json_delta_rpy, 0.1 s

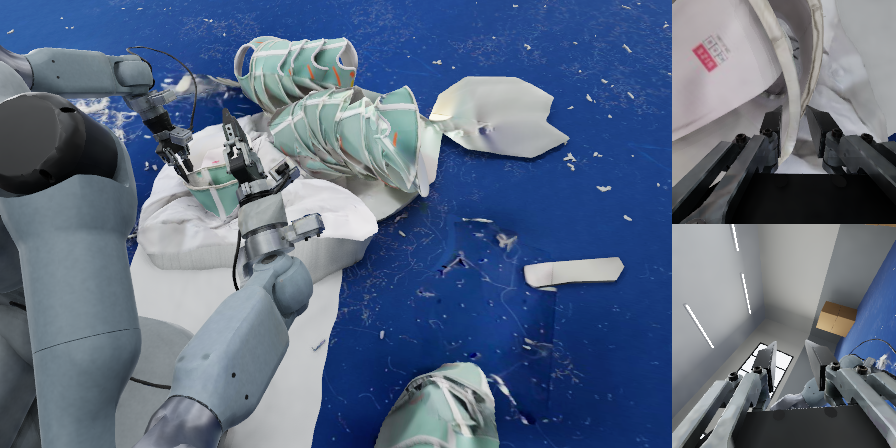R 270 -272 566, 80 47 38, 47 -9 -88, 32. L 487 3 131, -32 -40 -86, -94 24 23, 24. Camera -266 -539 1053, 58 9 -81, 17 -99 1

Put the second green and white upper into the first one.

{"right": {"grip": 0.31}, "left": {"grip": 0.25}}
